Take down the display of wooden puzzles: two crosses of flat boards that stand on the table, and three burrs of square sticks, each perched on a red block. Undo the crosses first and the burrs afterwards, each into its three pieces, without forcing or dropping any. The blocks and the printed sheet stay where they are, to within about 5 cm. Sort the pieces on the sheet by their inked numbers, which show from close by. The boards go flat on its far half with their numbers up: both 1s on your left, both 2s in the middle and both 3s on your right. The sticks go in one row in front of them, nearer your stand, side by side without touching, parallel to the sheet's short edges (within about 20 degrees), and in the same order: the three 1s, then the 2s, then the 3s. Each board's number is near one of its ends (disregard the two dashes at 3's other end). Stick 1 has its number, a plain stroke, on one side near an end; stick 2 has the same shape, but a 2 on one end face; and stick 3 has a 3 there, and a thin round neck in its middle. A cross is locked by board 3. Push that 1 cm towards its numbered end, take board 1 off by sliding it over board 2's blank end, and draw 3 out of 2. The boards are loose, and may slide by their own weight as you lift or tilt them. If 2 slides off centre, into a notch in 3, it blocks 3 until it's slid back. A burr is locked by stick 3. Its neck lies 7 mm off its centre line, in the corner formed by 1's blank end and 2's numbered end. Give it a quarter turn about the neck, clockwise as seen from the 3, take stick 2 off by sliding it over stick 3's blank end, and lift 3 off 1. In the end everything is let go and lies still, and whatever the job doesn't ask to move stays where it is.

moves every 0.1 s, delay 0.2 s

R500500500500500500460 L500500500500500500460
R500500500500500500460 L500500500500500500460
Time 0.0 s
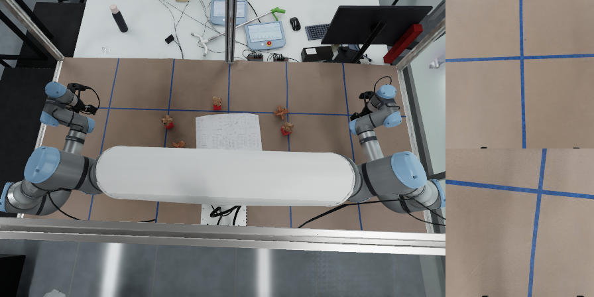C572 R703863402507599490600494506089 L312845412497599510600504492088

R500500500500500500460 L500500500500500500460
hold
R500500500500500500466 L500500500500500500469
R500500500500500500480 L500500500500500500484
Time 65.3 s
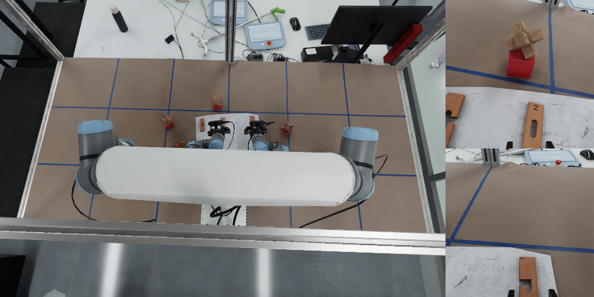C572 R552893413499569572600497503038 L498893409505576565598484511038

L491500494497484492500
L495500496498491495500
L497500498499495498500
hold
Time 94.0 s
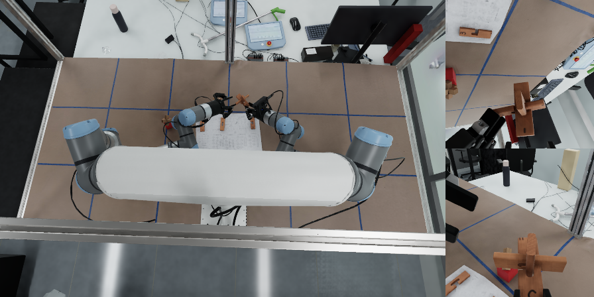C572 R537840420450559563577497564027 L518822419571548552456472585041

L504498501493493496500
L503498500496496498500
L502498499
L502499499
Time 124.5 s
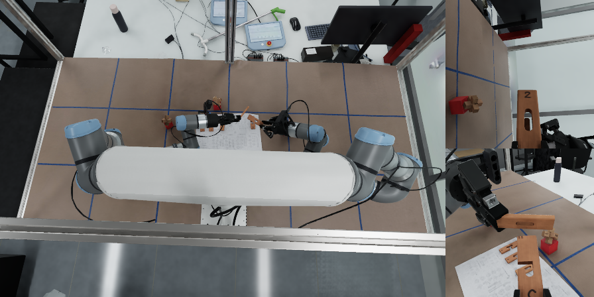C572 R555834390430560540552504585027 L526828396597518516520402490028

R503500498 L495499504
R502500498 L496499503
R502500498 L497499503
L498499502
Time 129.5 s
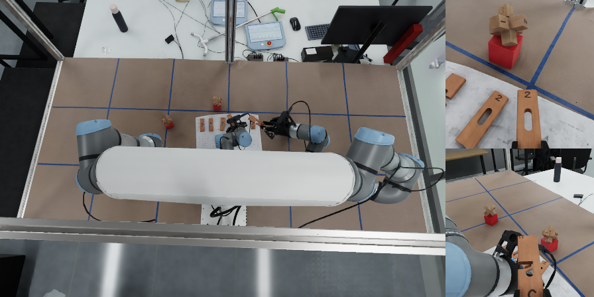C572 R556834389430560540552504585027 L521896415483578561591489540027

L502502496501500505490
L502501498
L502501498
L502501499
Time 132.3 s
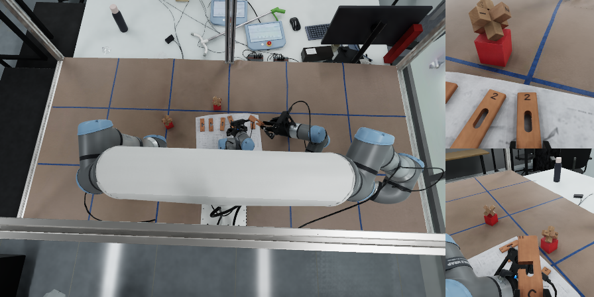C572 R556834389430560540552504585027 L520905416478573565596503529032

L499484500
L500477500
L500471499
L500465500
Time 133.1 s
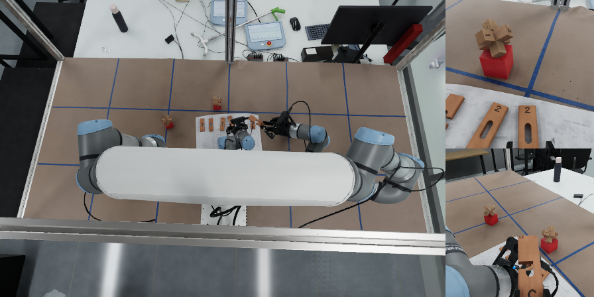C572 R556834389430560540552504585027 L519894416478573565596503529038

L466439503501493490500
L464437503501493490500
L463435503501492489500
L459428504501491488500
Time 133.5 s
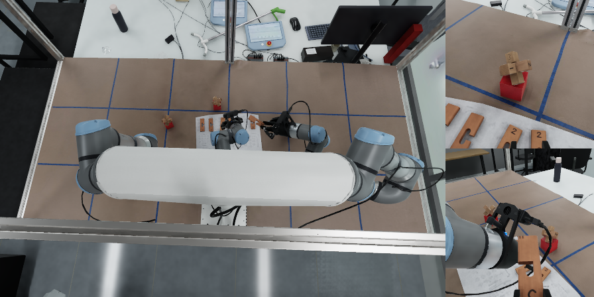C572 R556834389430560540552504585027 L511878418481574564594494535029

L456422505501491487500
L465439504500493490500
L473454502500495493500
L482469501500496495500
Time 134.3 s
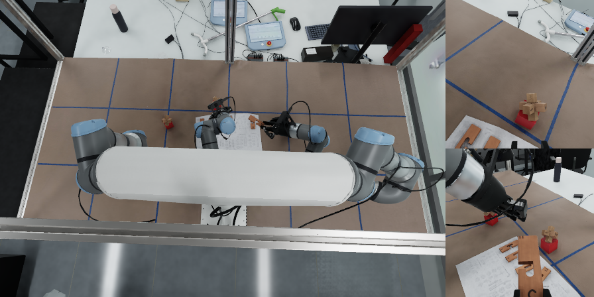C572 R556834389430560540552504585027 L497853420485577562588482544028

hold
L497501500500499499500
L490509501500497496500
L478519501501494492500
L464531502501490486500
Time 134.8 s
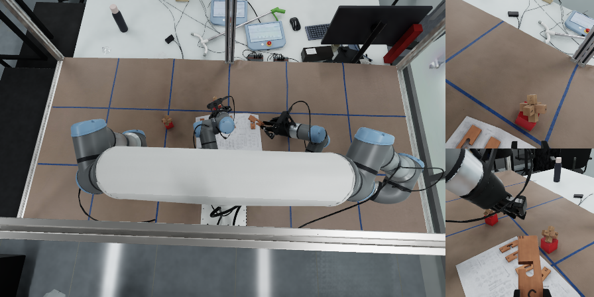C572 R556834389430560540552504585027 L496852420485577562587481545028

L449541502501487481500
L433547500501484477500
L420550498501481473500
L408548494500479469500
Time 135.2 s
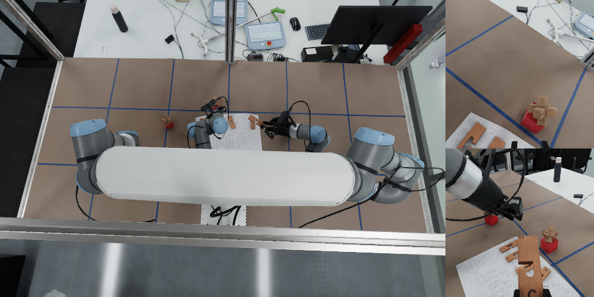C572 R556834389430560540552504585027 L488858421488578562582472551028

L398543489500477467500
L392534484499476465500
L389524479498475465500
L390513474497476465500
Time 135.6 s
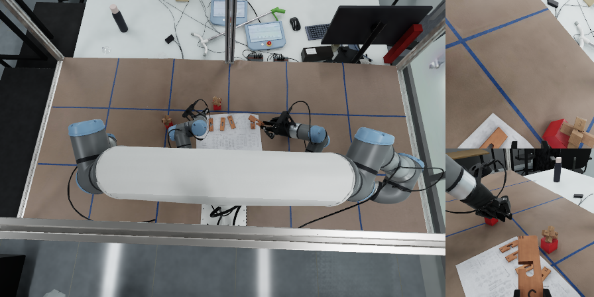C572 R556834389430560540552504585027 L467870421497580560563455563028

L395502470496477467500
L403493468496479469500
L413486467496481472500
L426483469496484476500
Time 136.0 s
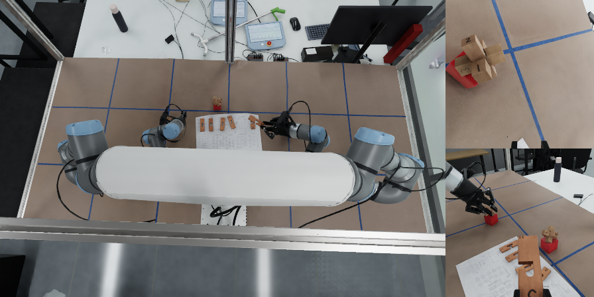C572 R556834389430560540552504585027 L441875416508581558534443575028

L441482473496487480500
L458485479497490485500
L474489486498494490500
L485494492499496494500
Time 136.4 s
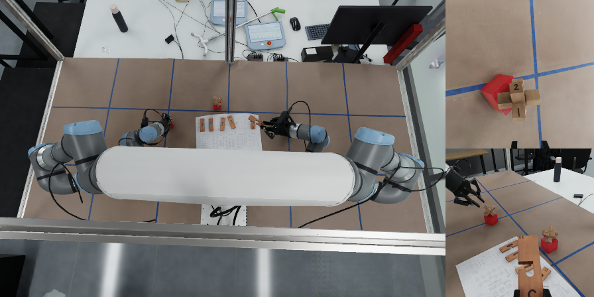C572 R556834389430560540552504585027 L422872410517581556511442580028

L493497496500498497500
L497498498
hold
hold
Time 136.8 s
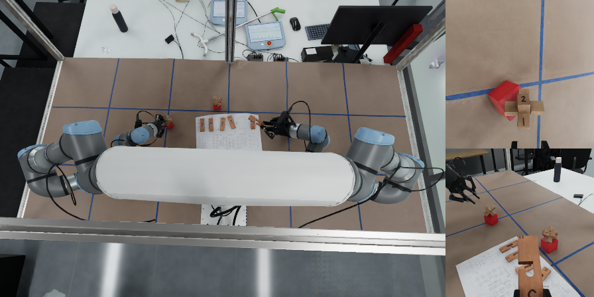C572 R556834389430560540552504585027 L416870408520580556504442582028

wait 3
R498506504498502500490
R494522513495508499490
R489546526490517497490
R482572540486527494490
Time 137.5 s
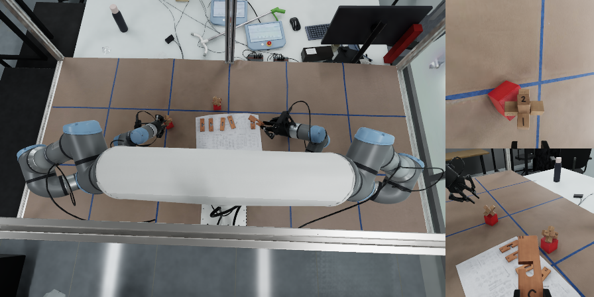C572 R556834389431560540553505585027 L416869407520580556503442581028

R477597549483537491490
R472614553482544489490
R478592541487536491490
R476595537489539490490
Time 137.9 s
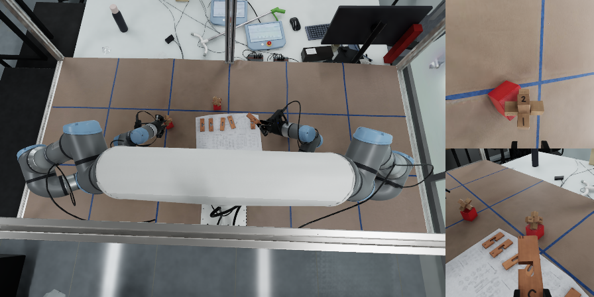C572 R553846396439565545565510575027 L416869407520580556503442581028

R474594532492541490490
R471595527495544489490
R469589521499544489490
R469575514502539490490
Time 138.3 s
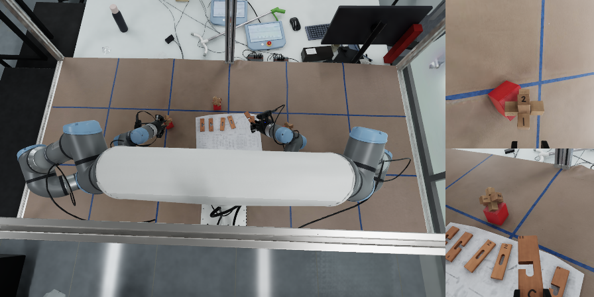C572 R547873408464576554589511544027 L416869407520580556503442581028

R472558507504532491490
R477540503505523493490
R484525500504515495490
R490514499503509497490
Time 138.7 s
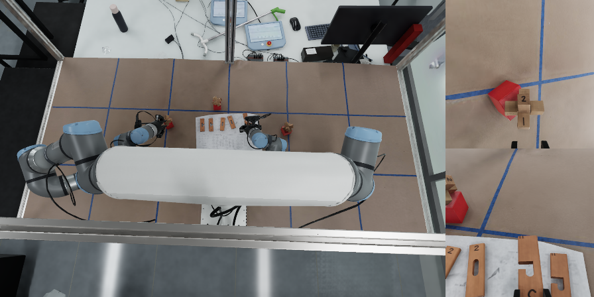C572 R541892413490578561599503511027 L416869407520580556503442581028

R495507499501504499490
R497503499
R498502499
hold
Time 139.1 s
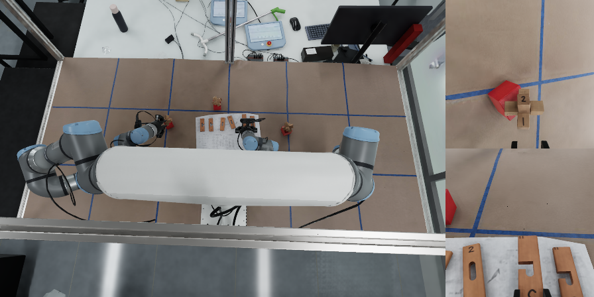C572 R538897413499577564600500502027 L416869407520580556503442581028

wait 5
R500505500501500499490
R500511500501500497490
R500517500502499496490
R500518500502499496490
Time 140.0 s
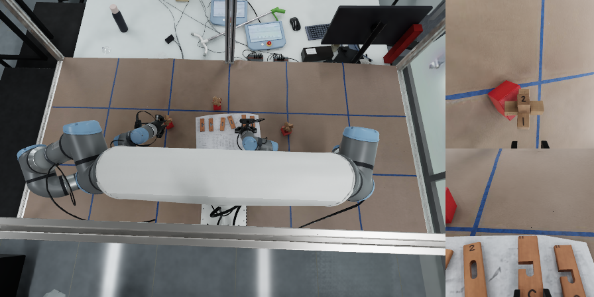C572 R537898413499577564600500502027 L416869407520580556503442581028

R500518500501499497490
R500516500
R500512500
R500509500
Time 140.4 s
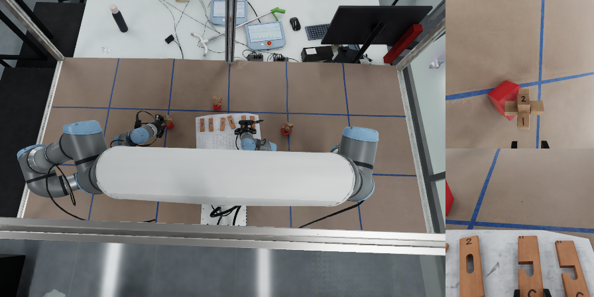C572 R537902412501577564600497502027 L416869407520580556503442581028

R500505501
R500503501
R500501501501500500514
R500500500501500500512
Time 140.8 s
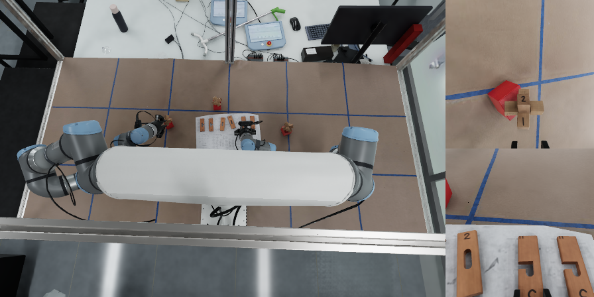C572 R537905412501577564600496502027 L416869407520580556503442581028

R500499500501500500512
R500498500500500500512
R501495500500500500509
R501491500
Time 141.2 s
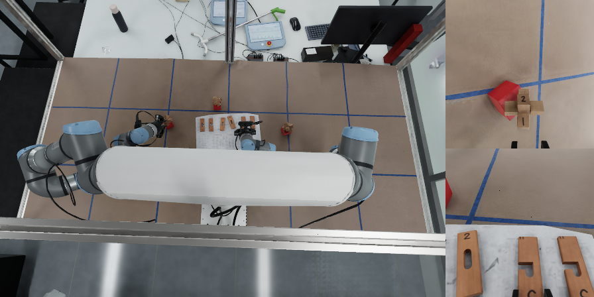C572 R537905412501576565600496503035 L416869407520580556503442581028

R501484500
R501477501
R501470501
R501465501
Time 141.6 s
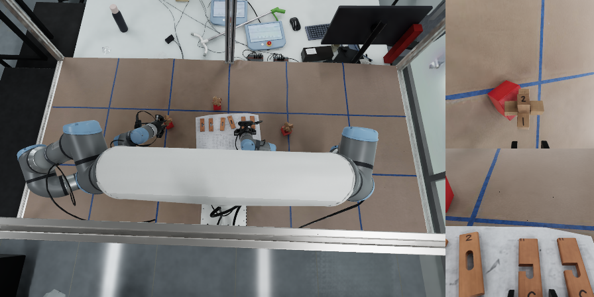C572 R537903412501576565600496503039 L416869407520580556503442581028

R502471501
R502479501
R502488501
R502494501
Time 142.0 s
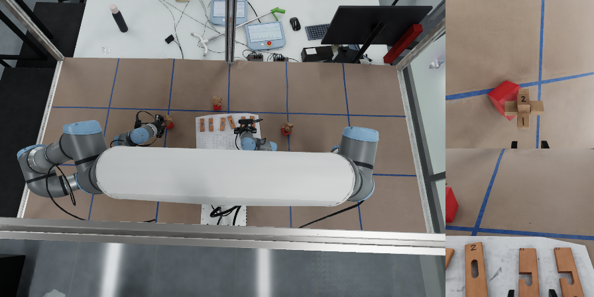C572 R537896412501576565600496503039 L416869407520580556503442581028

R501497501
R501498501
hold
hold
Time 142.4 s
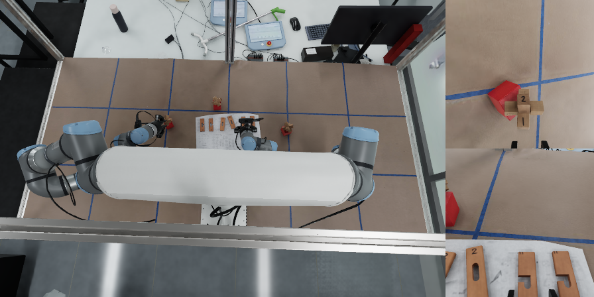C572 R537894412501576565600496503039 L416869407520580556503442581028

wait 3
L501505503
L502510506501499501500
L503515510502498501500
L504517512503498501500
L504516510503498501500
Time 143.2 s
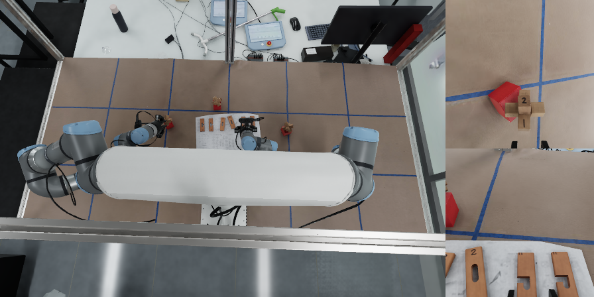C572 R537893413501576565600496503039 L416871408519580556503442581028

L504517510504498501500
L505517510504498501500
L506519510504498501500
L507520510504497501500
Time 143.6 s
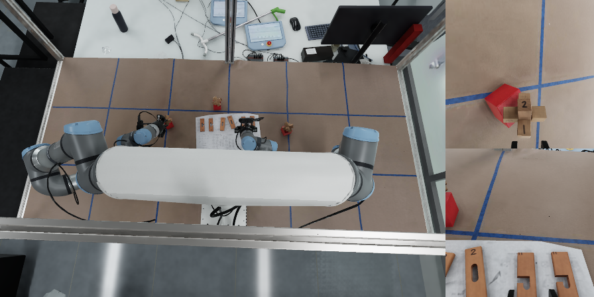C572 R537893413501576565600496503039 L417875410518579559502440580028

L506517509503498501500
L506517510
L505517511
L505517513
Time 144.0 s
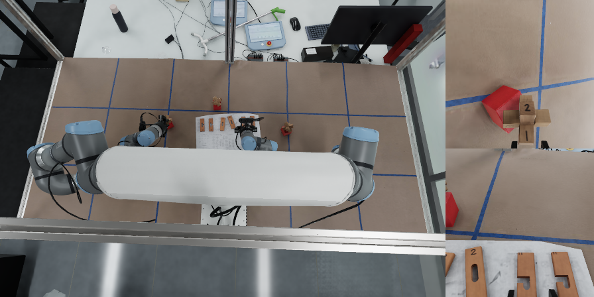C572 R537893413501576565600496503039 L418879413516577562501437578028

L504514511
L504511510
L503508508
L503506506
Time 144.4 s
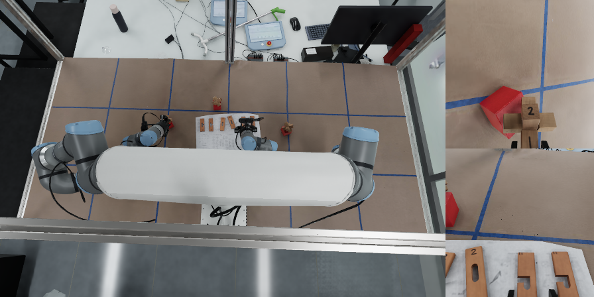C572 R537893413501576565600496503039 L419883415515577562501437578028

L502504505
L502502503
L501501502
L501499501500500500471
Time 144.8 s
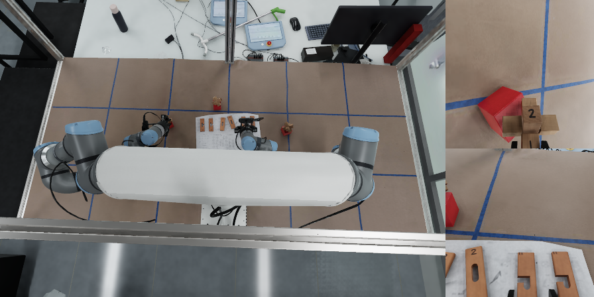C572 R537893413501576565600496503039 L419885417515577562501437578028

L501499501500500500471
L501499501500500500471
hold
L501499501500500500482
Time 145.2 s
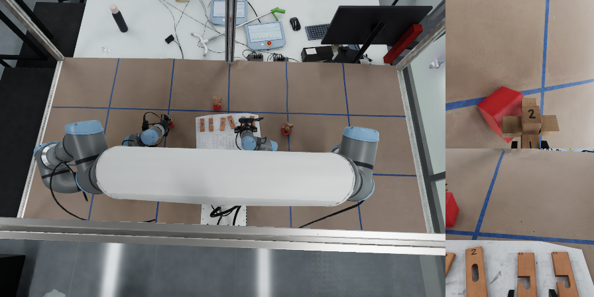C572 R537893413501576565600496503039 L419885417515577562501437578023

L501500500500500500482
L501497500500500500482
L500495500
L500488500
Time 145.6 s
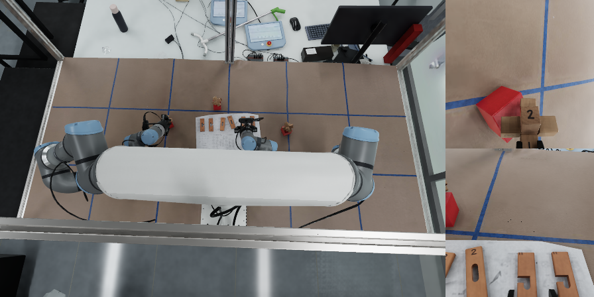C572 R537893413501576565600496503039 L420885417515577562501437578018

L500483500
L499474499
L499467499
L499472499
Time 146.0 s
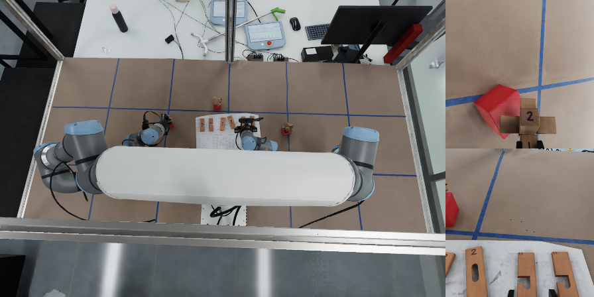C572 R537893413501576565600496503039 L420883417515577562501437578018

L499479499
L499488499
L499494499
L499497499
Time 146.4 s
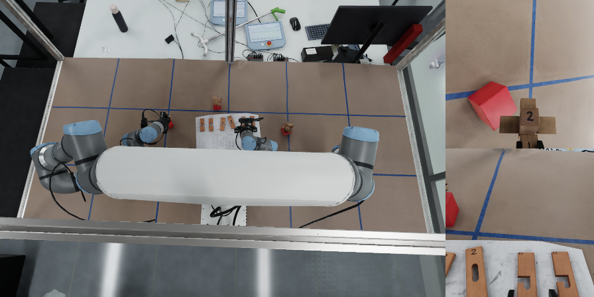C572 R537893413501576565600496503039 L420876417515577562501437578018

hold
hold
hold
hold
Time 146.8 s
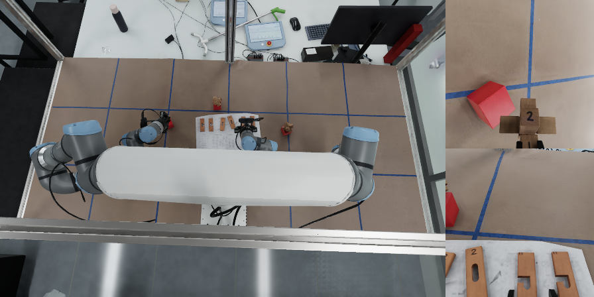C572 R537893413501576565600496503039 L420875417515577562501437578018

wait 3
L502501500
L507501497498504502490
L514501493496508504490
L524500488493514507490
L534497482490520510490
L542495476487525512490
L549491470485531513490
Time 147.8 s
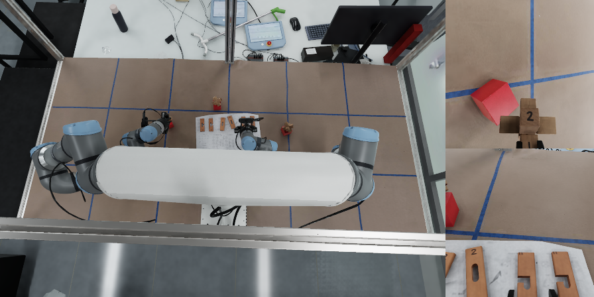C572 R537893413501576565600496503039 L422875415516579559508439579018

L554487463483536513490
L558481456481540512490
L560475450481544511490
L560468445480546509490
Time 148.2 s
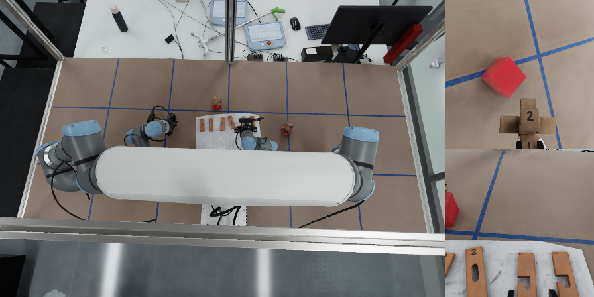C572 R537893413501576565600496503039 L433874408519587545534451581018

L558461441481548506490
L555455438481549504490
L552450436482548500490
L547446436483547498490
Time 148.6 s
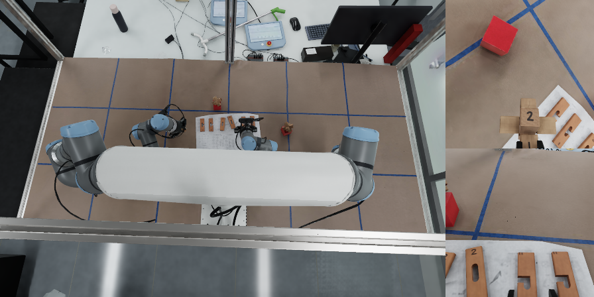C572 R537893413501576565600496503039 L446868395523595522566468568018

L543445438484544495490
L538445441486540493490
L532448447488536492490
L527452454490530492490
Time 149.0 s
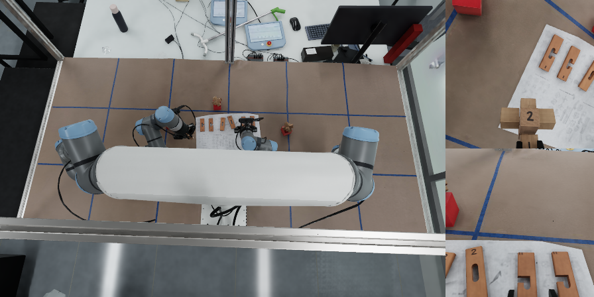C572 R537893413501576565600496503039 L457856379527596498588476542018

L521460463492524493490
L515470473494518494490
L509480483496511496490
L506488490498507497490
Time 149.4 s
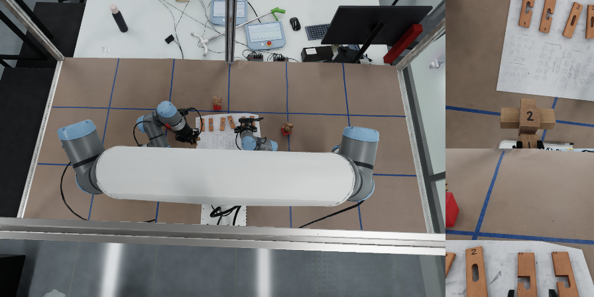C572 R537893413501576565600496503039 L464844368530594481595474520018

L503493495499503498490
L502496498
L501498499
L501498499
